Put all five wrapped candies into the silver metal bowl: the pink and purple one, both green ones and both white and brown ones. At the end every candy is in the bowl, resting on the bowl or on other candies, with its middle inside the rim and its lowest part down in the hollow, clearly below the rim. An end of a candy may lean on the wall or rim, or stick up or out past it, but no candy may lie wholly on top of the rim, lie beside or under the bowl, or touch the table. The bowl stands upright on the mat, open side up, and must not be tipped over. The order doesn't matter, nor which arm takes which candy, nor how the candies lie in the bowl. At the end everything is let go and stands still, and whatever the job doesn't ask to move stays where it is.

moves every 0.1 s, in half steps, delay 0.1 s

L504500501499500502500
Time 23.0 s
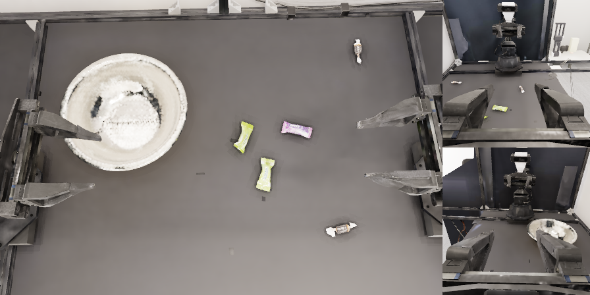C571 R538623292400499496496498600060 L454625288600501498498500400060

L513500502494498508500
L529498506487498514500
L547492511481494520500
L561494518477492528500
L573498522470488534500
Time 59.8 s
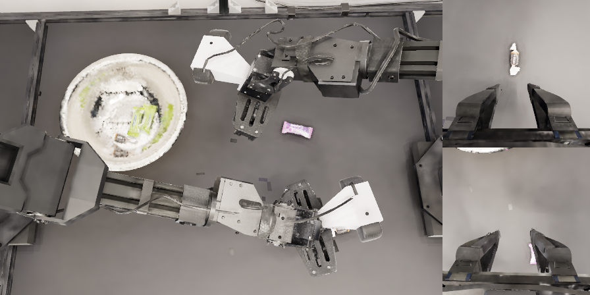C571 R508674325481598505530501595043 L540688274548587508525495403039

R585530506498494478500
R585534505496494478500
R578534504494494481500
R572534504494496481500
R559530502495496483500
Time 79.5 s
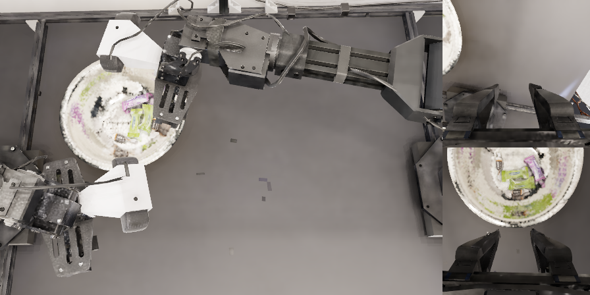C571 R471664327473596506522500598044 L442658272499600501525502403043

R498478499
R495478497
R495478497
R498482499
R498488499
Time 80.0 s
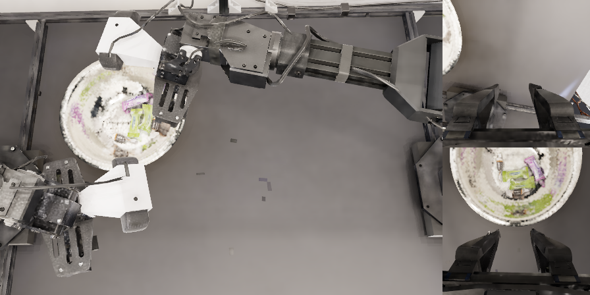C571 R471661327472596506522500598044 L442658272499600501525502403043

R499496498
hold
hold
hold
hold
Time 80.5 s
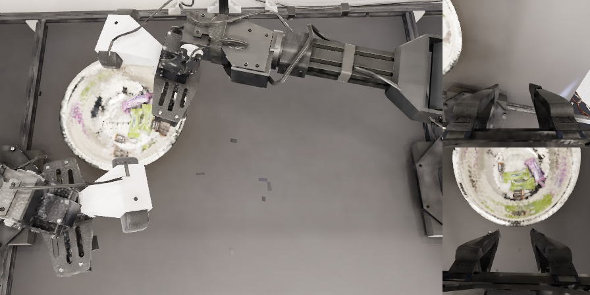C571 R471661327471596506522500598044 L442658272499600501525502403043

hold
hold
hold
hold
hold
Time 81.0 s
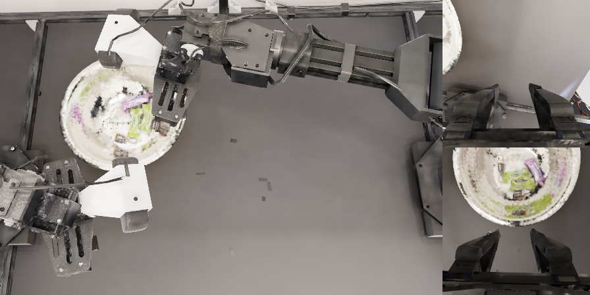C571 R471661327471596506522500598044 L442658272499600501525502403043

hold
hold
hold
hold
hold
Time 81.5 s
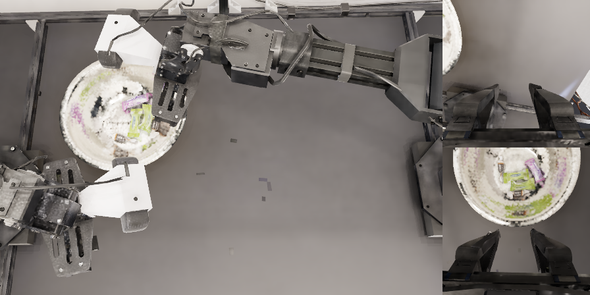C571 R471661327471596506522500598044 L442658272499600501525502403043

done
